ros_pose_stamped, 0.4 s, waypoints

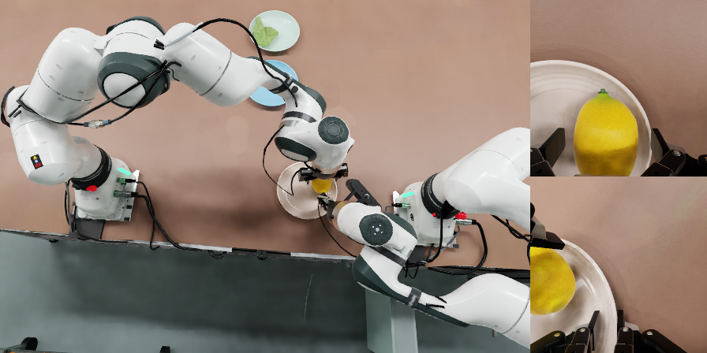R -43 -208 20, 33 12 -93, -61 -73 -31, 23. L 44 -185 37, 0 -10 -100, 15 -98 10, 88. Camera -282 -19 1026, 31 2 -95, 8 -100 1
right_pose: {position: {x: -0.0429, y: -0.2084, z: 0.0203}, orientation: {x: -0.920, y: 0.348, z: -0.136, w: 0.120}}
right_gripper: {position: 0.0227}
left_pose: {position: {x: 0.0442, y: -0.1854, z: 0.0373}, orientation: {x: 0.996, y: 0.075, z: -0.006, w: 0.049}}
left_gripper: {position: 0.0884}

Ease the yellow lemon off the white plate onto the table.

right_pose: {position: {x: -0.0423, y: -0.2092, z: 0.0203}, orientation: {x: -0.920, y: 0.350, z: -0.135, w: 0.118}}
right_gripper: {position: 0.0202}
left_pose: {position: {x: 0.0438, y: -0.1831, z: 0.0368}, orientation: {x: 0.996, y: 0.075, z: -0.006, w: 0.049}}
left_gripper: {position: 0.0860}
